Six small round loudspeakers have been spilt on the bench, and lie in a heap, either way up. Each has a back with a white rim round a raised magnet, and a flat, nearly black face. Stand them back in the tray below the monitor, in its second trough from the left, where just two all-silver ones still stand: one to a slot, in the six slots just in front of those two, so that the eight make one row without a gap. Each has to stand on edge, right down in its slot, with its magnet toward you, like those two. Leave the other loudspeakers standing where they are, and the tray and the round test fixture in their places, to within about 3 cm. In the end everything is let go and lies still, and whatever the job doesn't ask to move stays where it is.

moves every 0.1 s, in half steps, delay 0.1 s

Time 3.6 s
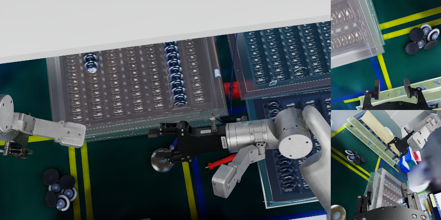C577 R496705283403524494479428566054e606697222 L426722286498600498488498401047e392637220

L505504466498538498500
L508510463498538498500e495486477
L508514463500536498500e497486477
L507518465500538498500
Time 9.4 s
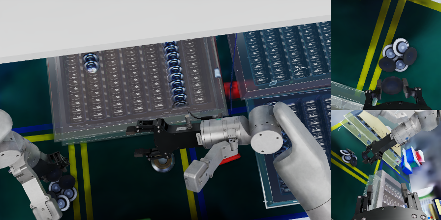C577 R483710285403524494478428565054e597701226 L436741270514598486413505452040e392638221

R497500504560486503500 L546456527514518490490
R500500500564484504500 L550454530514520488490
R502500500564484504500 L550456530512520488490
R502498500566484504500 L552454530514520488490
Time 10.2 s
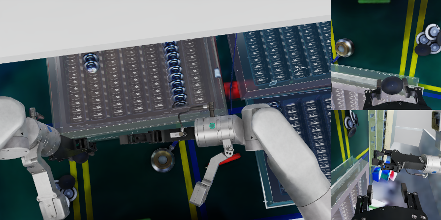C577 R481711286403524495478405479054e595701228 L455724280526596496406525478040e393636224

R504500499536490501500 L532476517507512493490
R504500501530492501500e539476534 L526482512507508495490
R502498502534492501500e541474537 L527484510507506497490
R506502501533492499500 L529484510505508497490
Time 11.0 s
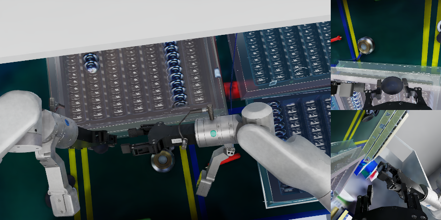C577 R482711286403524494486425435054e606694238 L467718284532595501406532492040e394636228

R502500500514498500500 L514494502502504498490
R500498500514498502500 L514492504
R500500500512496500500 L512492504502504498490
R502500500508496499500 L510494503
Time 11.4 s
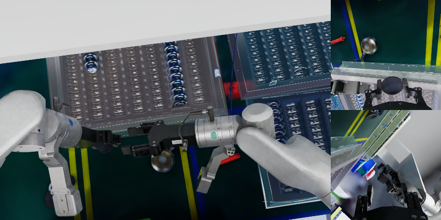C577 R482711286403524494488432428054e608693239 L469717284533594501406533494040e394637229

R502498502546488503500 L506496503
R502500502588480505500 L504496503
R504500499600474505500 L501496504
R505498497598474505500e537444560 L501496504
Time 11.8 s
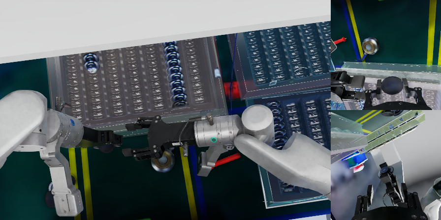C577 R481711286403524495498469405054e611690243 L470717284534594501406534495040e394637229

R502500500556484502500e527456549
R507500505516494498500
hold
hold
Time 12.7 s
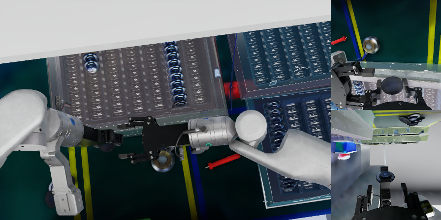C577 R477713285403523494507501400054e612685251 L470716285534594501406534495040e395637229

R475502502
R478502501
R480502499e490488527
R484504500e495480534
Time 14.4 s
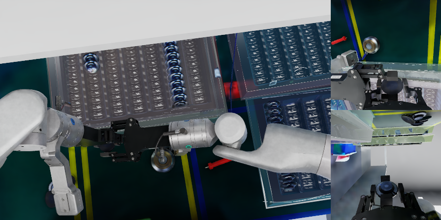C577 R469714286403523494506500400041e607680264 L470716285534594501406534495040e395637229

R500500498500498500484
R500500498500498500492
R500500498500500500492
R500500498500500500492
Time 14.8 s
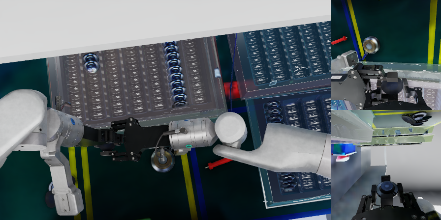C577 R469714286403523494506501400040e607680264 L470716285534594501406534495040e395637229

hold
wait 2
L498498500500500500514
L496494499500500500510
L486466498500498502507
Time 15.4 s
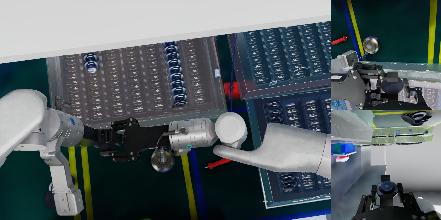C577 R469714285403523494506501400040e607679264 L469716285534594501406534495049e394636229

Re501478522 L480440497501498504500
Re500472528 L478434501503498505500
R501498508 L488462502
R499498506458512498490 L492472501504498503500
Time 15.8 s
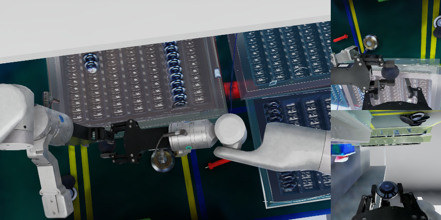C577 R469714285403523494507501400040e607677266 L466706284531595502405531494049e393633226

R500502502414520495490 L491468495501496506500
R499502496444512498490 L494476497
R498504498444514496490 L498486498504498503500
R500504498412522493490 L499488492503496505500
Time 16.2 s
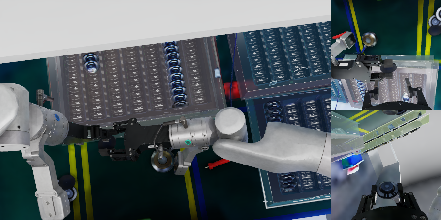C577 R469714286403522494496458409040e607679264 L464701284528596504404528493049e393631225

R499504496402524493490 L499486492503496507500e500480498
R497506495402524493490 L501486492501496506500e502476500
R497508495400522493490 L503490492501496508500
R499510494400522491490 L505494491503496509500
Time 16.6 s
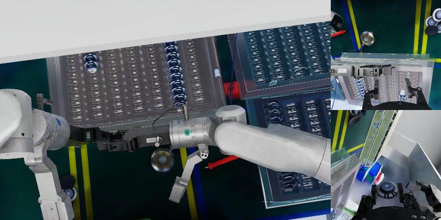C577 R469713286402521494483409461040e607684259 L464699283523597507403524490049e393628224

R499512496402522491490 L510500489501498506500
R497512491406520492490 L511504492501498506500
R497514491443512491490 L509504493e505478509
R498514490461506492490 L509506493500500502500e505474509
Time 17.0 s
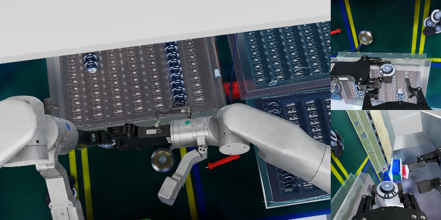C577 R469713286402521496479407531040e605687255 L466699281518598508403519488049e394626227

R496510489455506493490 L507506497501498504500
R496512489451508493490 L509508495
R498514490451508493490e494510489 L509508493499498504500
R498512486467504493490e495508491 L507506495
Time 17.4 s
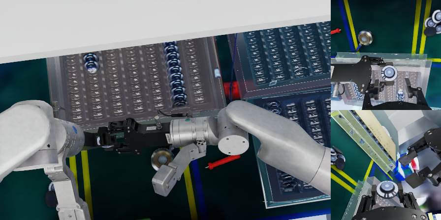C577 R469713287402521496481421558040e605689254 L467700281516598510402517486049e395624228

R496510483486498496490 L505504495e503484505
R496510483497496495490 L501504494e502486500
R496510485497496495490
R496510485497496495490
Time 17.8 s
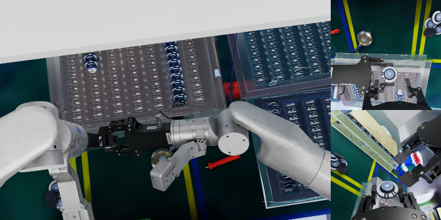C577 R469713287402521497482426565040e604690252 L467700281515598510402516486049e395622229

R496510485497496495490
R497506491
R499502496
hold
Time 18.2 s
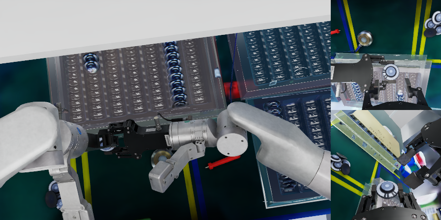C577 R469714285403522495480427566040e604690252 L468700281515598509402516486049e395622229

hold
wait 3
L502518500502500500492
L504532499502500500492
L503530492498500500484
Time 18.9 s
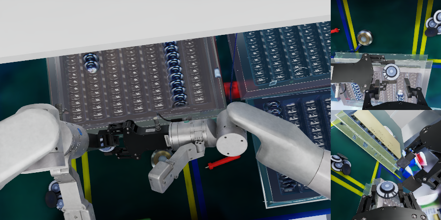C577 R469714285403523495479427566040e604689253 L468703281515598511402516486043e395622230

L505524495498500500488
L504524499500500500493
L502522498e506490513
L500516498e506486511
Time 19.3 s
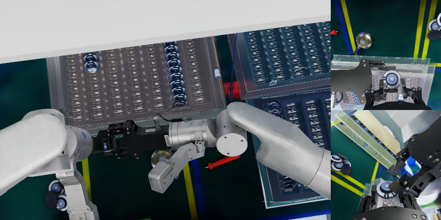C577 R469714285403523495479428566040e604689253 L469707280515598510403517485031e395624231

L497510504
L499510504
L502512502
L502514502
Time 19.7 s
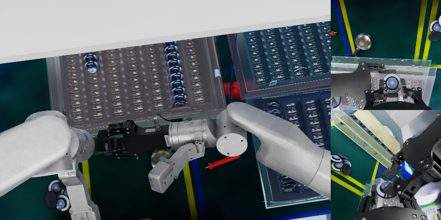C577 R469714285403523495479428566040e604689253 L469710280515598510402517486031e396622232

L502514502
L500510500
L500506500
hold
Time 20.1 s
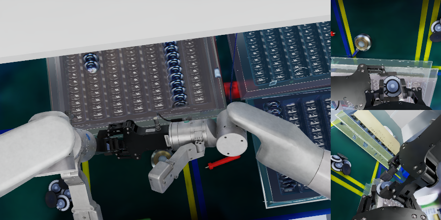C577 R469714285403523495479428566040e604689253 L469712281515598510402517486031e397623233

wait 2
L498502500500500502492
L498502500500500502492
L500500500500500500484
L500500500500500500485
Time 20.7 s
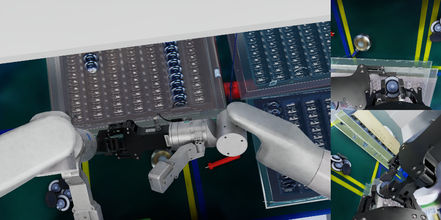C577 R469714285403523495479428566040e604689253 L469712281515598510402516486023e397623233

L500500500500500500486
L500500500500500500492
L500500500500500500492
L500500500500500500492
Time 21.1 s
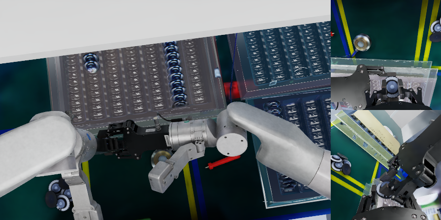C577 R469714285403523495479428566040e604689253 L469712281515598510402516486022e397623233

hold
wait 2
R502500500500500500515
R504500501500500500515
R532492501500500500511 L494500499
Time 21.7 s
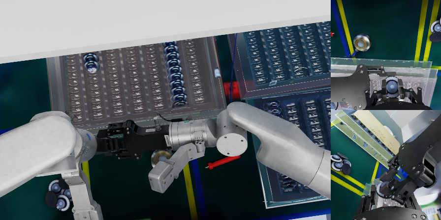C577 R469714285403523495479428566051e606688252 L469712281515598510402516486022e396623233

R560484503 L486502500
R552492506 L488502500
R550494504 L482508528502498502490
R561484501 L474512555506498503490
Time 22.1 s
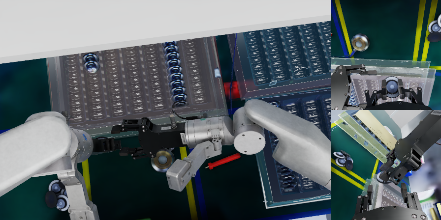C577 R478711286403522495480427566053e612685251 L467712282514598510402516485022e396623232

R554490504 L479512547506500503490
R552490504501500496500 L483516548509500505490
R559486501 L485520560513500508490
R558486503 L485520556513498508490
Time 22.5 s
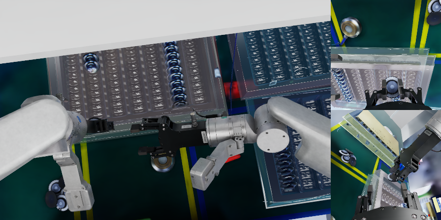C577 R488708286403523494479428566053e620680248 L463715293511598517402514486022e398624236

R532496501e519488485 L487522557513498508490
R510500501e503502490 L488524563515498510490
L490526565517498511490
L490526563517498509490e514524528
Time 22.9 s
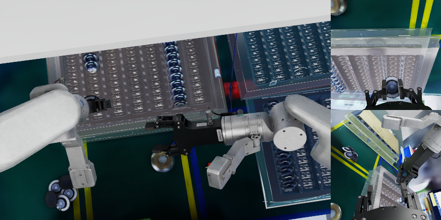C577 R494707286403524495478428566053e624677246 L460719307504596529401509486022e401625242

L489526561517498509490e514528526
L491524557515498508490
L497516536509500505490
L496512530507500505490
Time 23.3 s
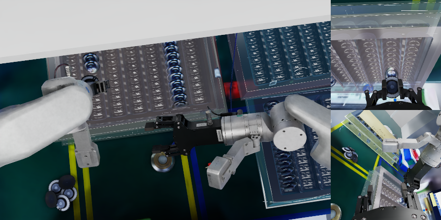C577 R494707286403524494478428566053e624677246 L458724319498592540401504486022e404629248

L493512531509500505490
L496512530509500505490
L497512522505498505490
L497510518504498503490
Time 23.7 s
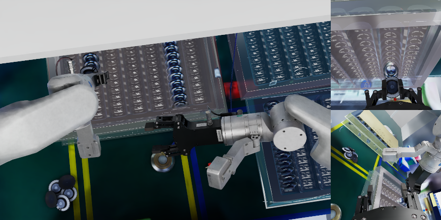C577 R494707286403524494478428566053e624677246 L457726325495589545401502485022e406630250

L498506516504500503490
L496506512
L499506510504500503490
L496506512
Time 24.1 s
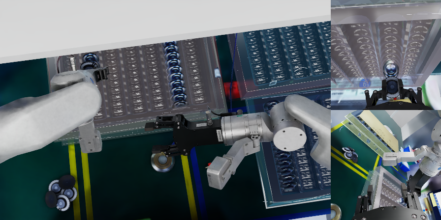C577 R494707286403524494478428566053e624677246 L456727328493588548401501485022e407631252

L499506510504500503490
L499504510
L499504504
hold
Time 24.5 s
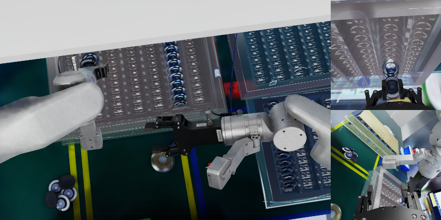C577 R494707286403524494478428566053e624677246 L456728330492587550401500485022e408632253

hold
hold
L501514494506500501490
L501526490512500502490
L503532482510500501490
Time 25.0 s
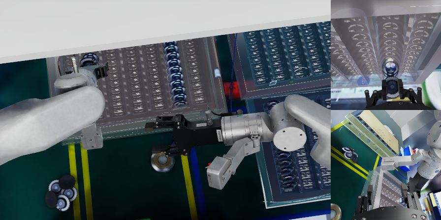C577 R494707286403524494478428566053e624677246 L456729331492584553401500485022e408633253

L500524486506500501490
L499520492504500501490
L499516496504500501490
L501514494504500501490
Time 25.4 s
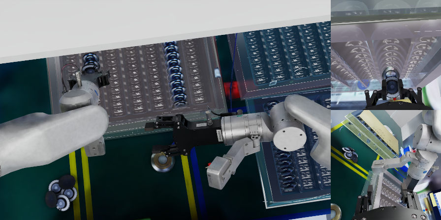C577 R494707286403524494478428566053e624677246 L456733329491582557401500485022e408636253

L503512496
L503514494502500500490
L501512496504500501490
L501510496
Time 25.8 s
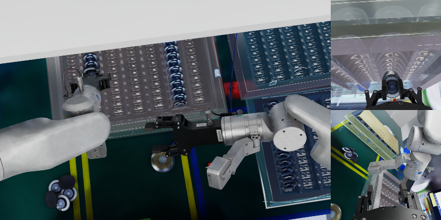C577 R494707286403524494478428566053e624677246 L456736328491580559401500485022e408638253

L500506498
hold
hold
hold
L500500500502500500514
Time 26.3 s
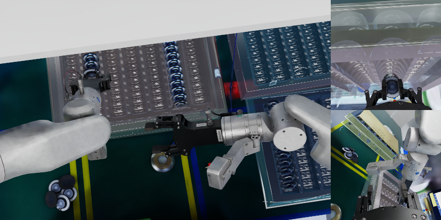C577 R494707286403524494478428566053e624677246 L456737328491580560401500485022e408638253

L500500500502500500511
L500500498500500500508
hold
hold
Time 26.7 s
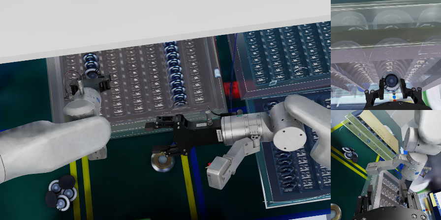C577 R494707286403524494478428566053e624677246 L456737328491579560401500485031e408638253

hold
L500484498484498498500
L500468498468498495500
L500450512466500495500
L500450514468500495500
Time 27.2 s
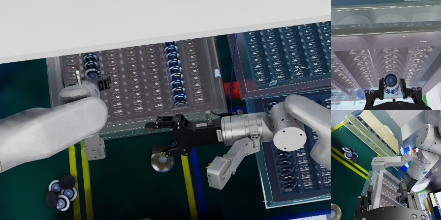C577 R494707286403524494478428566053e624677246 L456733325493590542401499484031e409634254

L500468514484500498500
L498486514
hold
hold
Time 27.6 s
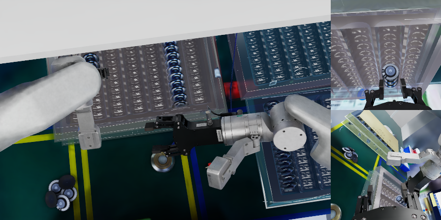C577 R494707286403524494478428566053e624677246 L456729327494593536401499484031e410631255

hold
L492498472494504499515
L484498443486508500515
L480496432484508500510
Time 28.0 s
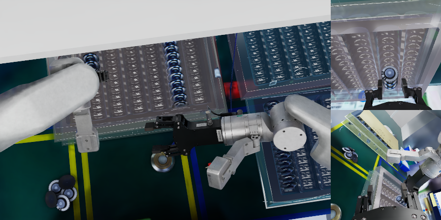C577 R494707286403524494478428566053e624677246 L455729323495594533401499487040e408630254

L482496435486510500500
L480496432484510500500
L480496434484508500500
L480498434486508500500e475504462
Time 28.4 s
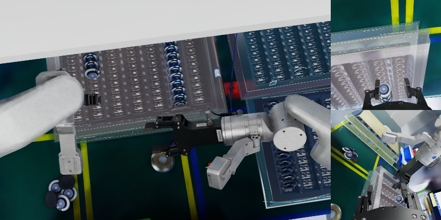C577 R494707286403524494478428566053e624677246 L452729309497598521400498494046e403628247

L480500430484510502500e477508462
L483502437484508500500
L485506437482510499500
L482510433478512501500
